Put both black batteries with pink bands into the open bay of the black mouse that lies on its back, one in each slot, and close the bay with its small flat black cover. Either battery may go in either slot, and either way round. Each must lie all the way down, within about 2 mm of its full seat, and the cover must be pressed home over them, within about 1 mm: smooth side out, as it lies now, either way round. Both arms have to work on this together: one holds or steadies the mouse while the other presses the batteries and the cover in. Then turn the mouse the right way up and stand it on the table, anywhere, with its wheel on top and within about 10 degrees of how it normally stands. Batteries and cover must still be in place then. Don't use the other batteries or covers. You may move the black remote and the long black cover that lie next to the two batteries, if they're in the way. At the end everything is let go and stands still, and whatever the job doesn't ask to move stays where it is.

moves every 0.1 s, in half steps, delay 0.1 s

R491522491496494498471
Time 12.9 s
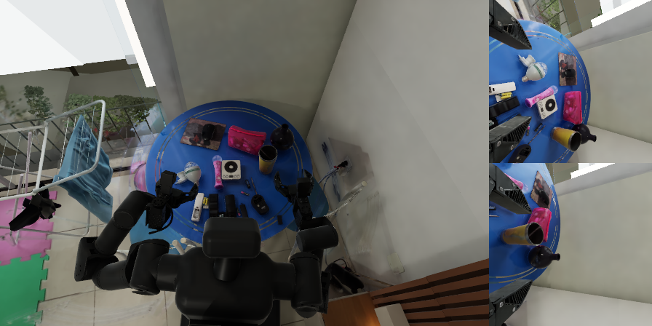C560 R554772403491530595600502508108e563797279 L445769388519557580597504474108e378772303

R483542483490490499472
R470580468480482497476
R459606455476474496488e570470439
R454624447472470496500e584460436
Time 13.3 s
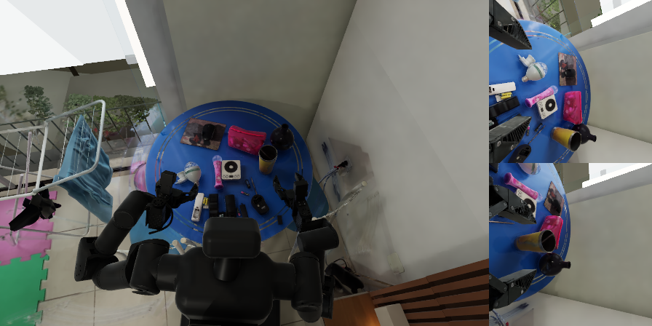C560 R549782399482538591598502519081e568795274 L445769388519557580597504474108e378772303

R458636443468470494500
R452636441468468494500
R450634442469468494500
R454626445472470496500
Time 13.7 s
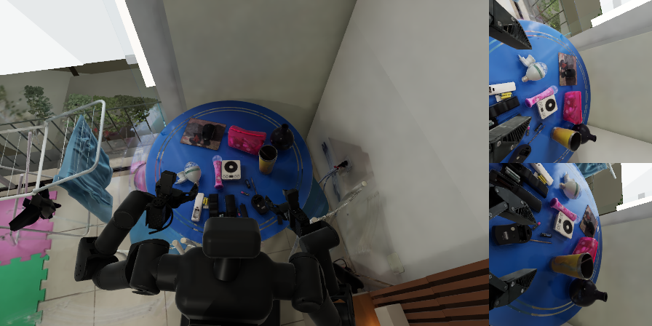C560 R539809387465557574592505540080e582788266 L445769388519557580597504474108e378772303

R454618447472470496500
R467590462480478495500
R476560478488484497500
R487528489494492500500
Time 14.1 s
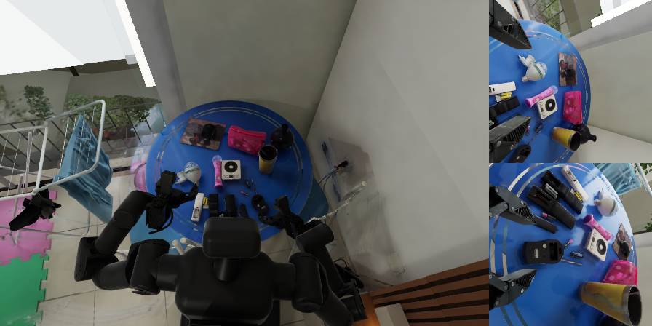C560 R531830378454569556583511554080e589784267 L445769388519557580597504474108e378772303

R498506498
hold
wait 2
R504506506502500500500
R511514507504500498500
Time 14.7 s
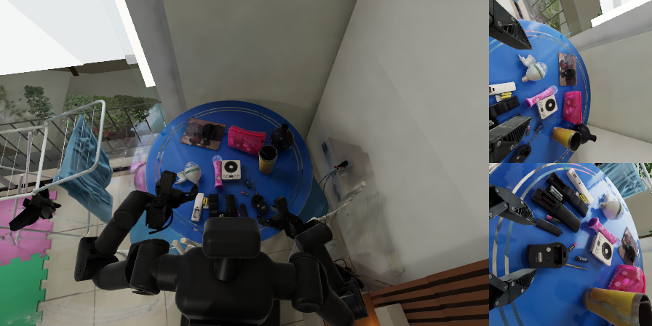C560 R530832378453570554582512556080e590783268 L445769388519557580597504474108e378772303

R515522507 Le477472490
R513524507502500498500 Le469464486
R503524514 L496502498
R491526515
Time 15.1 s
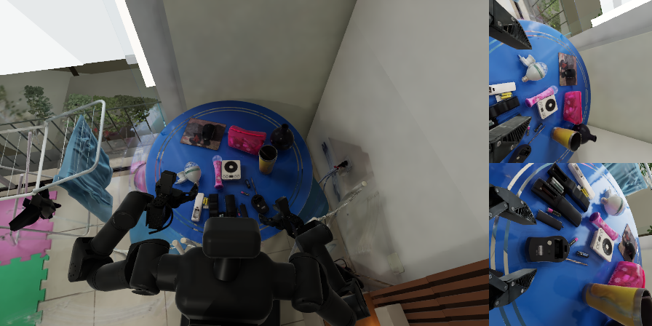C560 R532836380454569556582510556080e591783268 L444769388519557580597504475108e375769302

R482528523 Le477472492
R476532528 Le473464490
R480524522
R485514515
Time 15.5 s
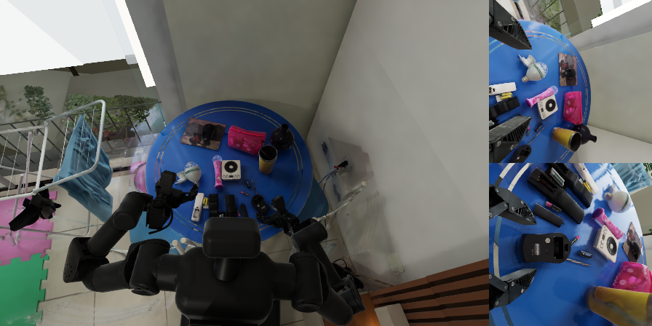C560 R529842384454570555582510556080e589785272 L444769388519557580597504475108e373766301

R493504509502500500464
R496500504502500500464 Le488482495
R500500502500500500471 Le490484497
R500500502500500500487
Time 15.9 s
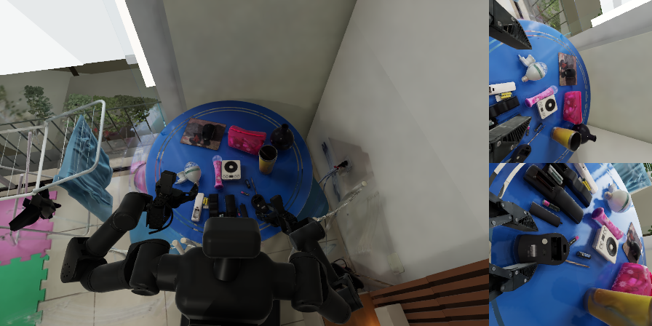C560 R528843385454569556582509556057e588786273 L444769388519557580597504474108e372764300

R500500502500500500487
R500500500500500500487
hold
hold
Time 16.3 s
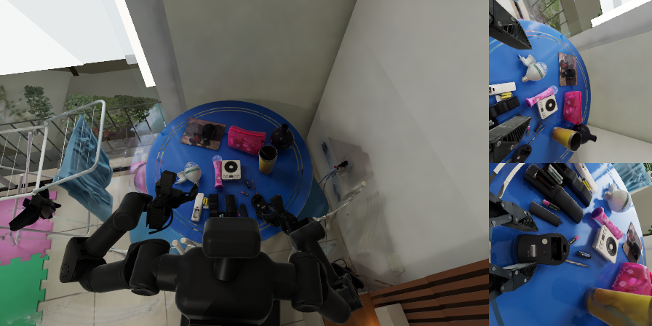C560 R528843385454569556582509556057e588786274 L444769388519557580597504474108e371763300

R498494500 L514514499496506504460
R498488500 L528530498491514509460
R502478502502494500490 L552556496481524515460
R506472504502486498490 L570576495476532522466
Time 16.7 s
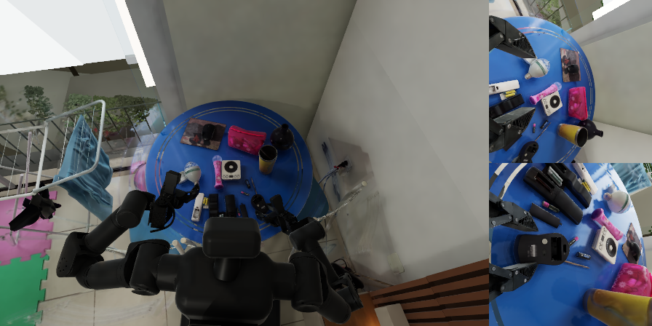C560 R528842385453569555582510557057e589785274 L449773387522562575594506467079e371760306

R513480507504474498490 L580590494474538526481
R513490509506466496490 L590598493470542528490
R521500509506460494490 L596592495472542526500e588520634
R519498509506454496490 L594586497474542524500e591502620
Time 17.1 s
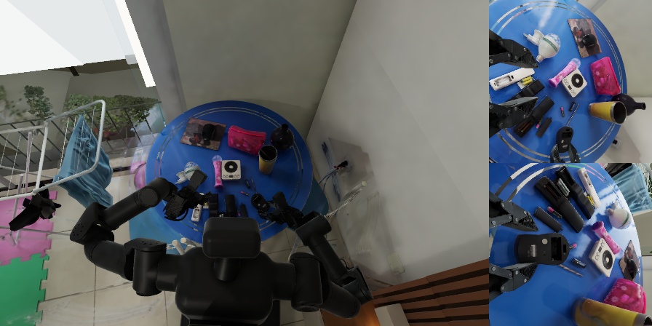C560 R529839385443568546568508573057e597779279 L465792385527580554580513442054e378757328

R523502512508456493490 L586588496472542528500
R523502512508456495490 L590594495470542530500
R519504511506460496490 L586592496472540528500
R519508513506466496490 L582590494474538526500e632480577
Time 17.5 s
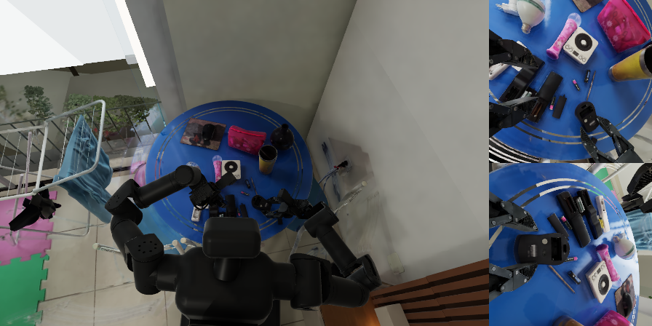C560 R532839386432568528540503592057e603773288 L484811384523593528556511418053e401758350

R509512509504478498490 L578592496474538526500e637464566
R507518508502490498490 L574590501476538528500
R498516502 L552580502484526521500
R498514502 L534578503489518517500e583474516
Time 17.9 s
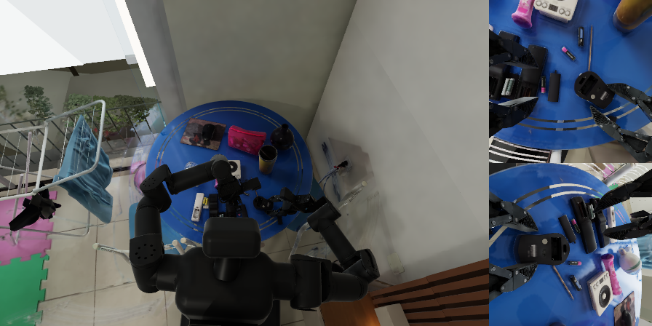C560 R534842387430569519527500596057e602773294 L500829382512599506532502405053e426753362

R498506502 L514560499495510510500
L498540502
L494520502
L498508498e498488504
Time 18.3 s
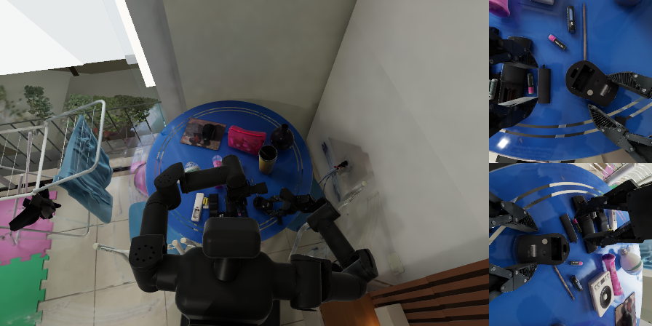C560 R534843388430569519527500596057e602773294 L503840383507600502526500403053e436750364

Le498488504
L494500504
hold
hold
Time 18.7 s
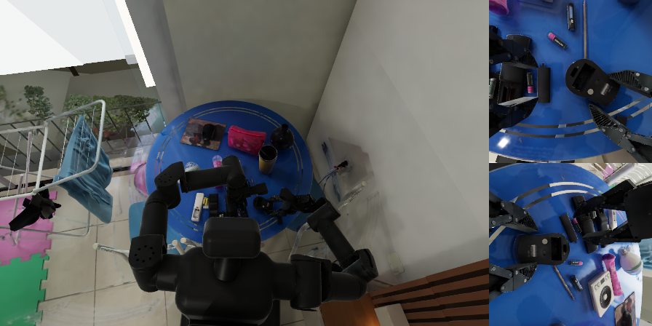C560 R534843388430569519527500596057e602773294 L503840382507600502526500403053e436749364

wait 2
L504502500500500498460
L512502499500500498460
L522506498502500496464
L532510498502502494482e513478507
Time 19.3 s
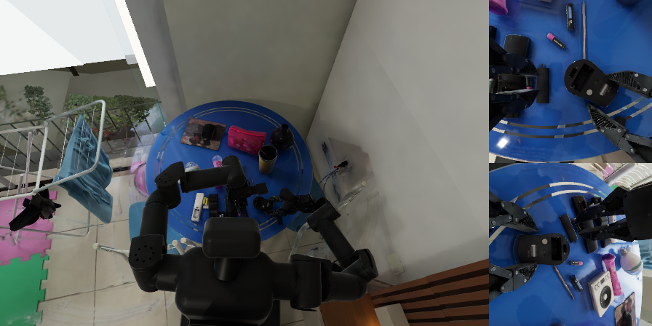C560 R534843388430569519527500596057e602773294 L504841383508600502526500403020e436749364

L522520496500502496493e511474509
L502522506
L498520502
L502516498
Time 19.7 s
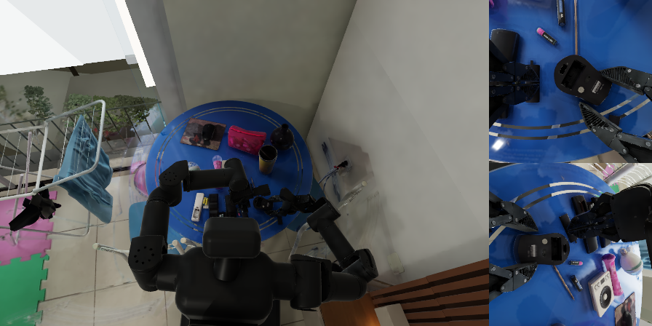C560 R534843388430569519527500596057e602773294 L508844383510599503525500403005e438746365

L508510495
L512508493e512488503
L516508493e518488503
L516508493
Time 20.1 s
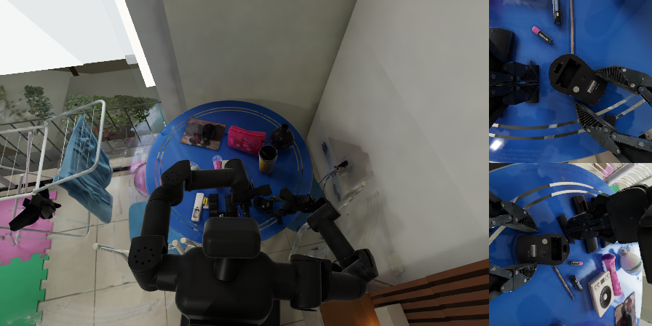C560 R534843388430569519527500596057e602773294 L510845383510599503525500403005e440746365

L512502493
L505494492
L490486495498498502540
L482478497500498502540
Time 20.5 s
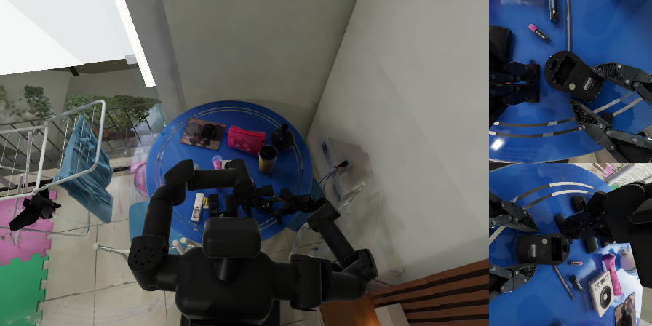C560 R534843388430569519527500596057e602773294 L511844382509600502525500403010e442744365

L470480502500498502537e475474508
L460486501498500502519e471472508
L462494507500500504509
L476496502
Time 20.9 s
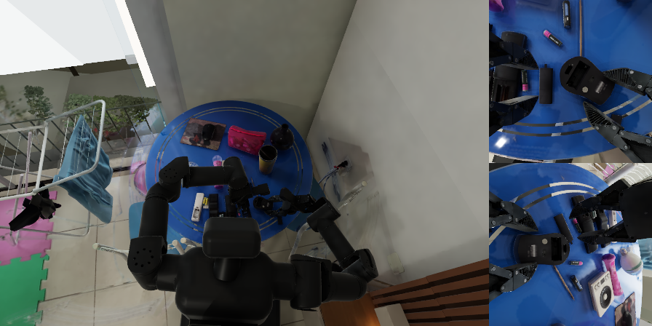C560 R534843388430569519527500596057e602773294 L505841382507600502527500404050e438741366

L490498497
L496500498
hold
hold
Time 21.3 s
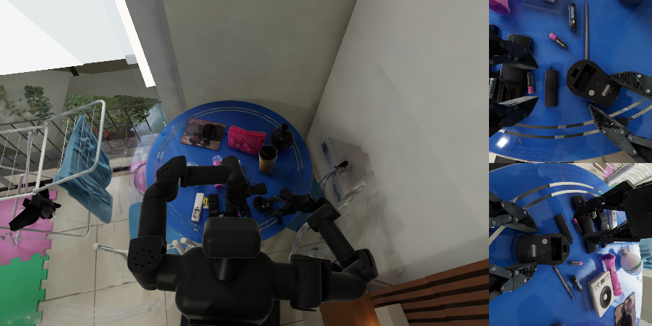C560 R534843388430569519527500596057e602773294 L503841382507600502527500404052e436741366

L500504498
L500508498
L500520498
L502530496
L500532494
L500528496
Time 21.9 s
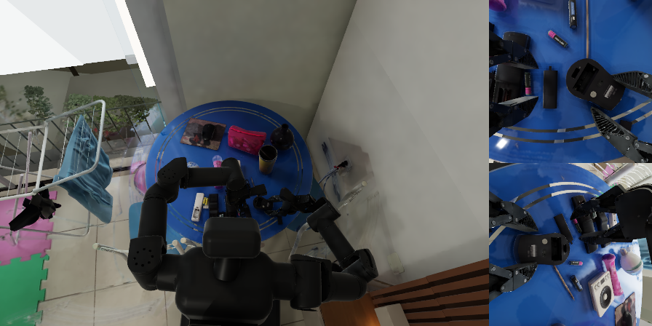C560 R534843388430569519527500596057e602773294 L503845382507600502527500404052e436742366

L496518496
L496512494
L496506496
L496504496
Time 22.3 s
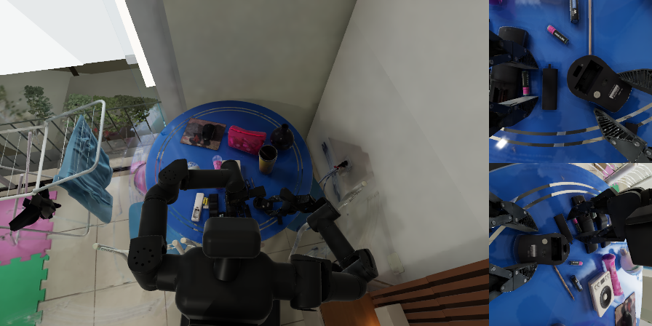C560 R534843388430569519527500596057e602773294 L502848382507600502527500404052e436744366

L496504496
L496504496e500494502
L496504496e502494502
L496504498
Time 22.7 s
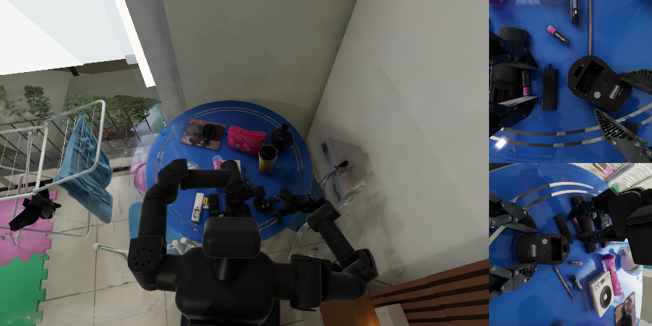C560 R534843388430569519527500596057e602773294 L502848382507600502527500404052e436743366

L496504496
L496504496
L496504496
L498504496
L498498496500498502484
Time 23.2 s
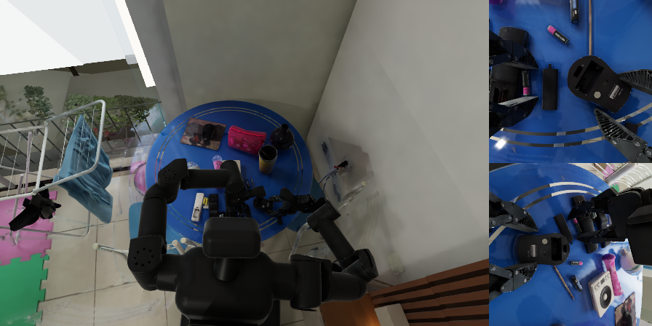C560 R534843388430569519527500596057e602773294 L502848382507600502527500404052e436743366

L498494496500498502484
L498496500498500500488
L500498502500500500493
L500496502500500500493
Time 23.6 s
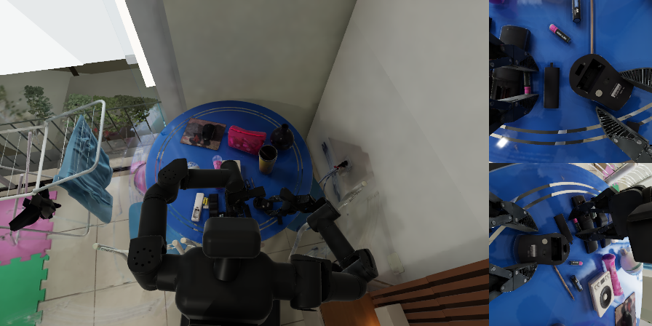C560 R534843388430569519527500596057e602773294 L501847381506600502527500404043e436743366

L502494502500500498493
L504478504
L506462504
L519440509
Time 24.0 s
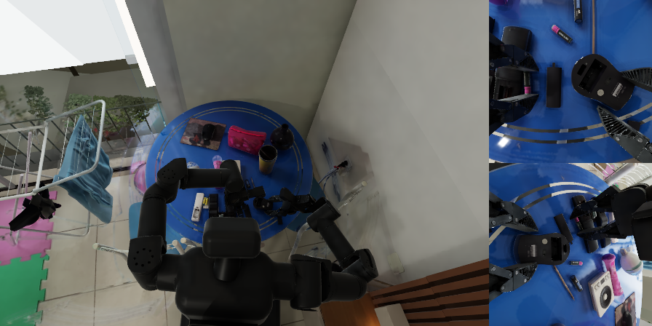C560 R534843388430569519527500596057e602773294 L501845381506600501527500404043e435742366

L529428514502502496490
L556438522501518488490
L570456523501532482504e519456507
L582474522502546474500
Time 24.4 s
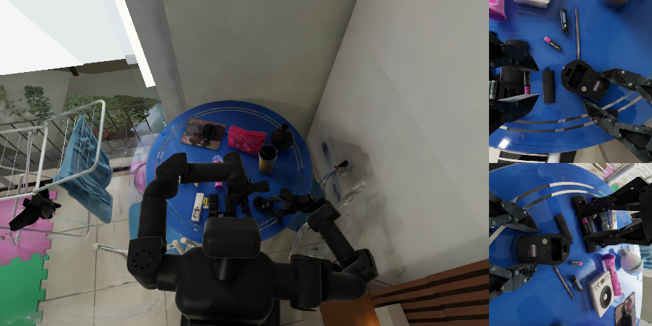C560 R534843388430569519527500596057e602773294 L508834383511599500519498402043e437736367

L582488524502554470490
L572498519500554472490
L566502519502550474504
L543512515501532484500e506524498
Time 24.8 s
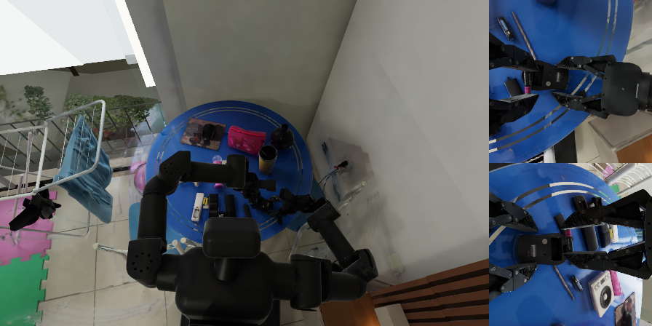C560 R534843388430569519527500596057e602773294 L525832388531595492480499402043e438731368

L523520508499518492490e506534496
L518518499498508494490
L510510499500502496504
L506502500
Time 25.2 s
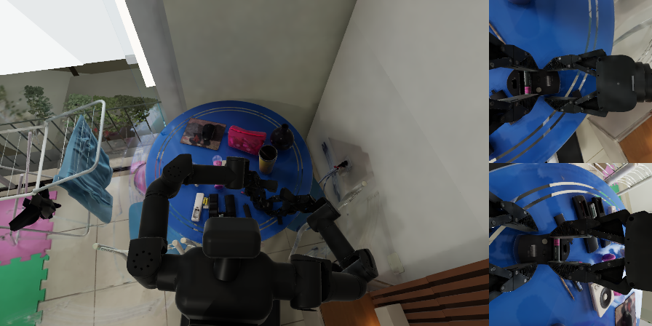C560 R534843388430569519527500596057e602773294 L529836389535593488468500405043e439736367

L504498500500500498490
L504496500
L504496500500500498504
L504496500
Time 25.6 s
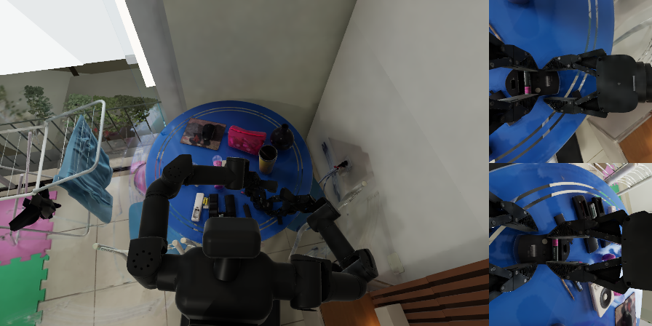C560 R534843388430569519527500596057e602773294 L529836389535593489468501405043e439736367

L504496500500500498490
L504496500
L502496500500500500504
hold
